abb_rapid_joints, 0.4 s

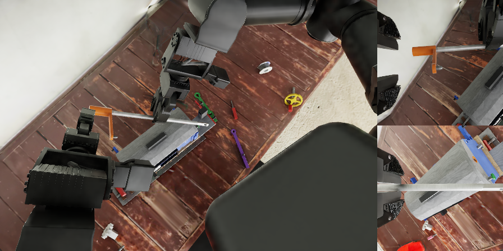R joints -59 -48 57 -110 82 -70 12, 392 -53 287, 8 55 -83, -75 58 31, 12. L joints -74 58 -78 -140 -40 21 -77, 447 98 420, 58 -19 -79, -33 83 -44, 40. Camera 180 48 953, 18 -20 -96, -75 -66 0
T_ROB_R: MoveAbsJ [-58.7,-48.0,57.1,-109.6,82.2,-70.4,11.9], vmax, fine, tool0;
T_ROB_R: g_MoveTo 11.9;
T_ROB_L: MoveAbsJ [-74.4,58.3,-78.1,-140.3,-39.9,21.1,-77.2], vmax, fine, tool0;
T_ROB_L: g_MoveTo 40.3;

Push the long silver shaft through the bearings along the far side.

T_ROB_R: MoveAbsJ [-56.2,-50.1,54.4,-113.9,72.2,-66.0,19.2], vmax, fine, tool0;
T_ROB_R: g_MoveTo 0.0;
T_ROB_L: MoveAbsJ [-76.1,54.7,-79.4,-141.6,-45.2,22.6,-81.2], vmax, fine, tool0;
T_ROB_L: g_MoveTo 40.4;
